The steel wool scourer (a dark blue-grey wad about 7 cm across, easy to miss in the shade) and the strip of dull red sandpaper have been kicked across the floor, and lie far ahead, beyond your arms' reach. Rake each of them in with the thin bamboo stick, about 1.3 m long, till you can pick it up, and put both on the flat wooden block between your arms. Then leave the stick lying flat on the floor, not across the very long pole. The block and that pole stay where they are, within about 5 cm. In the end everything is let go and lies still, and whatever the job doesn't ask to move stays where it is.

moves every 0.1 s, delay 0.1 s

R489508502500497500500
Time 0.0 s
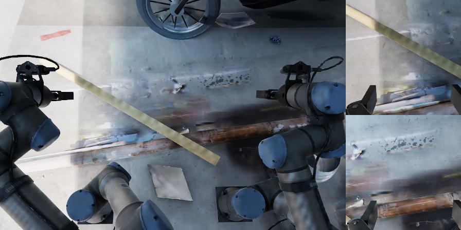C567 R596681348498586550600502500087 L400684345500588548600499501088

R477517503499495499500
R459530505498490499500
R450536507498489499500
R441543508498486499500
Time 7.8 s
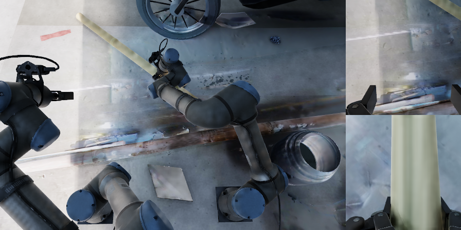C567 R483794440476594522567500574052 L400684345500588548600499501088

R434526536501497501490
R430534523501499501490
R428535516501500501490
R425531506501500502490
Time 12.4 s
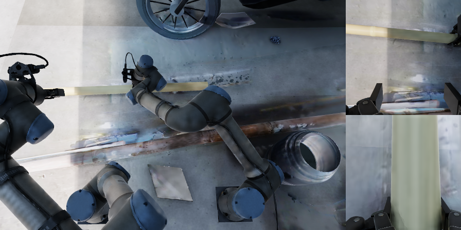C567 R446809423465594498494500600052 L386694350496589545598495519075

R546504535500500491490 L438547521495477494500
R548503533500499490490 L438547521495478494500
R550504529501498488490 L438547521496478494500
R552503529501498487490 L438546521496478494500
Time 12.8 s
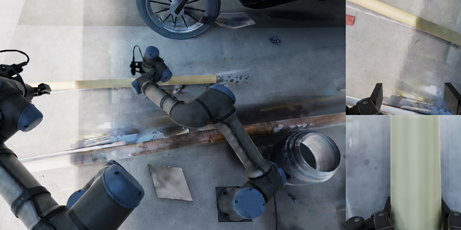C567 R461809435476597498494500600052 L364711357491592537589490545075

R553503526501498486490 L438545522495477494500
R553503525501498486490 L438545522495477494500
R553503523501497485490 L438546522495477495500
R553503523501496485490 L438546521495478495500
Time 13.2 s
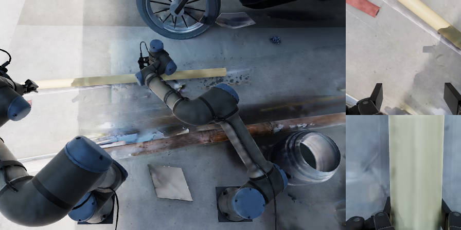C567 R480809445492600499490500600052 L341727365489595529571487569075

R554502523501496485490 L438546521495478495500
R554503522501496485490 L438546521496478494500
R554503521502496485490 L438546521496477494500
R555503521502495485490 L438546521495477494500
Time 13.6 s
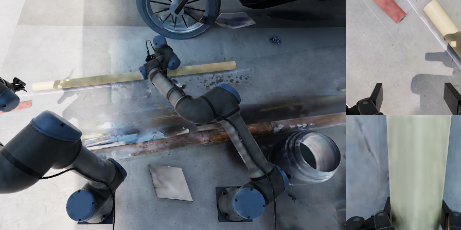C567 R498809453511599501485500599052 L319744372488597520548488587075

R555502521502495486490 L439546521495477494500
R555501522502494487490 L439546521495478494500
R555502521502494489490 L439546521495478495500
R556502520502493489490 L439547521495478495500
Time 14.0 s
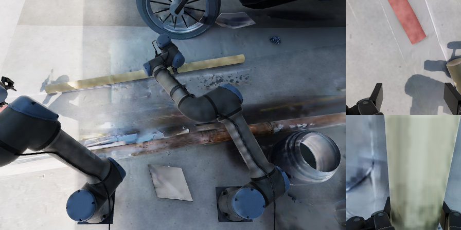C567 R517809461527596506478500598052 L296760380491599512521490597075

R556503519502493491490 L439547521495477494500
R556503519502492492490 L439547521496477494500
R551502518501493495490 L445543519496480495500
R545498517501493496490 L450539517496482496500
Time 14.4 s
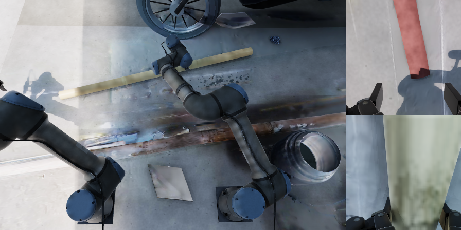C567 R536810469536593511469500595052 L274776387496600504492495600075

R533499512501495498490 L463529512497486496500
R526500509501496498490 L471523509497489497500
R513499505 L486513504499495498500
R507499503 L493507502
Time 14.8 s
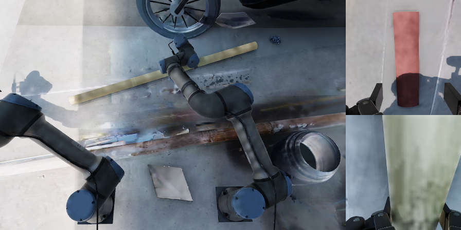C567 R547810473538591515463500593052 L261786391500600500475500597075

R502500501 L500502499
hold
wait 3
L501511499
L503523498
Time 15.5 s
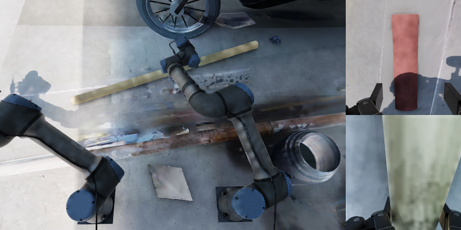C567 R549809474538591515463500593052 L260787392500600500475500597075

L505540496
L505549495
L504548497
L502542498
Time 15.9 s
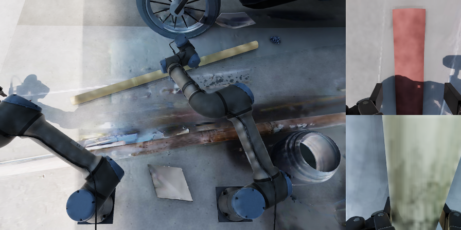C567 R549809474538591515463500593052 L261801390500600500475500597075

L501531500
L501525500
L501514500
L500506500
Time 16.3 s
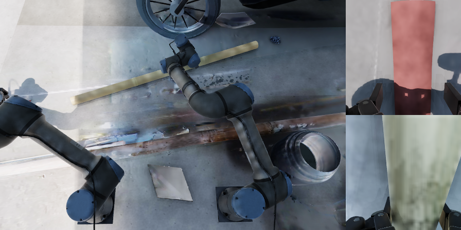C567 R549809474538591515463500593052 L262811390500600500475500597075

L501502500
hold
hold
L500502500499500500481
L500503500499500500481
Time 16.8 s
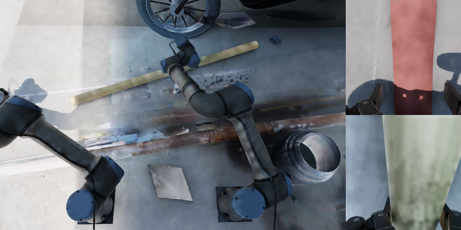C567 R549809473538591515463500593052 L262812390500600500475500597074

L500503500500500500482
L501503501
L501503501
hold
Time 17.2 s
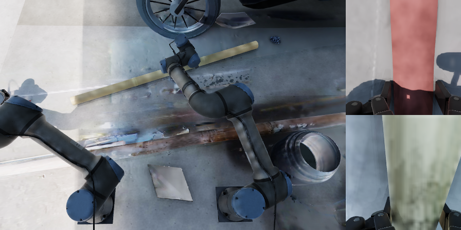C567 R549809473538591515463500593052 L262813390500600500475500597055

L500502500
L500503500
L500503500
L500503500
L500503500
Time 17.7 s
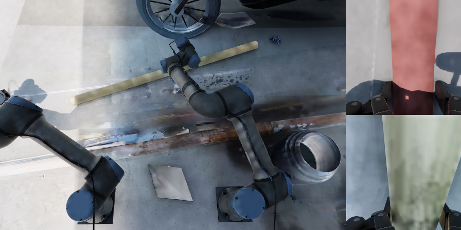C567 R549809473538591515463500593052 L262814390500600500475500597055

L500503500
L500502500
L500502500
L500503500
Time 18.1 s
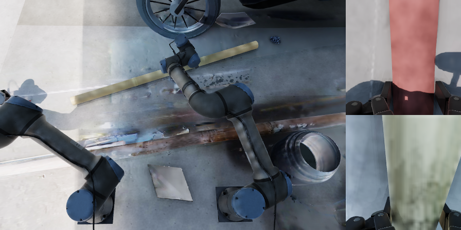C567 R549809473538591515463500593052 L262815390500600500475500597056

L500500500
hold
L500499500
L500498500
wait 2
L500497500500500500460
L500495500500500500460
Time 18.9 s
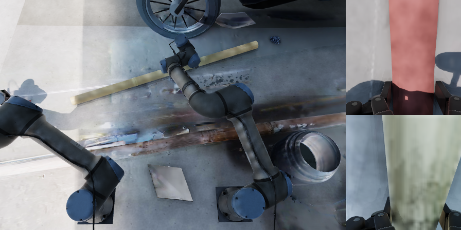C567 R549809473538591515463500593052 L262814390500600500475500597055

L500487500500500500460
L499479500500500500460
L499469501500500501460
L499466501501500501460
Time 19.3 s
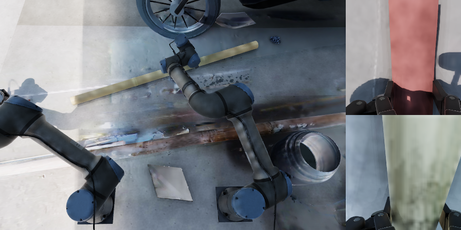C567 R549809473538591515463500593052 L262811390501600500475500597049

L499469500
L500477500
L499487500
L499492500
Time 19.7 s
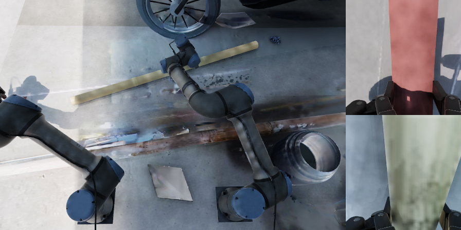C567 R549809473538591515463500593052 L262802390500600501475500597049

L499495501
L499496500
L499497500
L499497500
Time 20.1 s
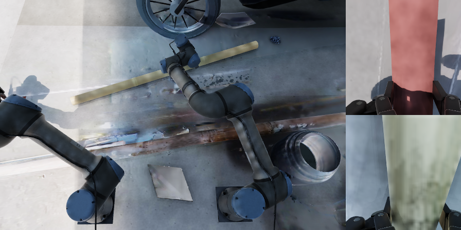C567 R549809473538591515463500593052 L262801390500600501475499597049

L499498500
hold
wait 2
L511493496
L522488491500501500490
